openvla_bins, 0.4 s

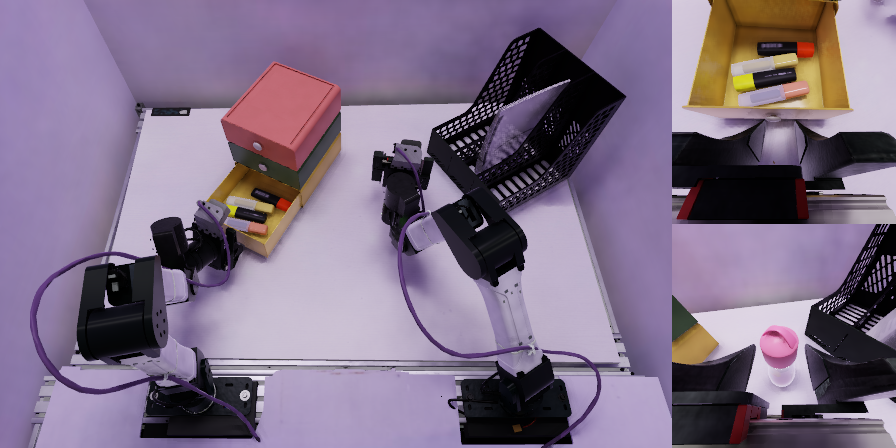R 157 -157 1118, 17 -86 49, 99 14 -9, 78. L -235 41 1069, 45 -44 78, 88 37 -30, 45. Camera 972, -1 -50 -86

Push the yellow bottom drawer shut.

128 128 128 128 128 128 240 144 104 141 138 132 125 141
